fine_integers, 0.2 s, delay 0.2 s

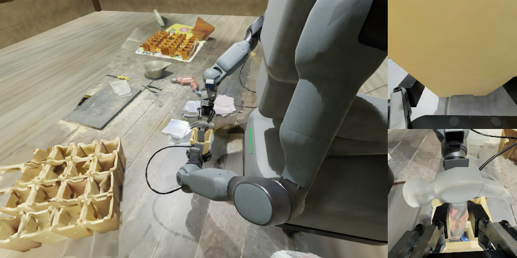R 264 -44 189, 4 86 -51, 100 -5 1, 26. L 269 -36 47, -2 -86 -50, -100 3 -1, 85. Camera 198 572 809, 12 -70 -70, -98 -17 0
26394,-4415,18909,-16354,-15672,-9357,2575,26944,-3597,4699,15502,-16166,9053,8516

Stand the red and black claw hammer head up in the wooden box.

26514,-4657,17325,-16410,-15719,-9297,0,26879,-3307,4314,15605,-16184,8958,4433
